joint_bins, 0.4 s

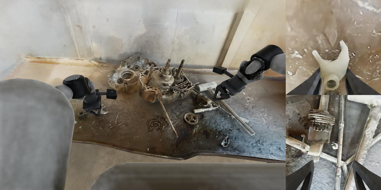R joints -43 58 -42 -92 41 60 -37, 521 -297 71, 15 28 -95, 55 -82 -16, 57. L joints -19 62 -31 -119 -22 45 -74, 469 273 22, 2 -7 -100, -97 -24 0, 33. Torso joints 708. Base. Camera 62 58 550, 70 0 -72, 1 -100 0

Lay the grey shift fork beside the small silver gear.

128 128 128 128 128 128 128 166 129 127 128 129 127 128 129 0 128 128 128 128
